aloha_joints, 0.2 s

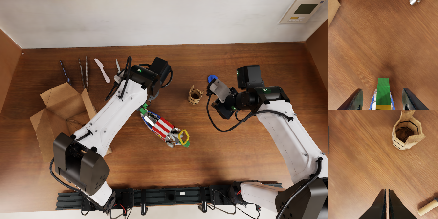R joints 3 85 67 -52 -18 -42, 327 -178 159, 29 33 -90, 74 -67 -1, 4. L joints -31 106 96 -73 -30 -80, 365 135 176, 31 37 -87, 77 -63 1, 39. Camera 67 31 793, 36 -2 -93, -3 -100 0
[-0.546, 1.855, 1.668, -1.270, -0.516, -1.393, 0.42, 0.057, 1.489, 1.166, -0.911, -0.318, -0.731, 0.04]

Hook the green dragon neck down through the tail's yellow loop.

[-0.518, 1.866, 1.685, -1.255, -0.508, -1.332, 0.43, 0.064, 1.428, 1.103, -0.886, -0.339, -0.716, 0.04]
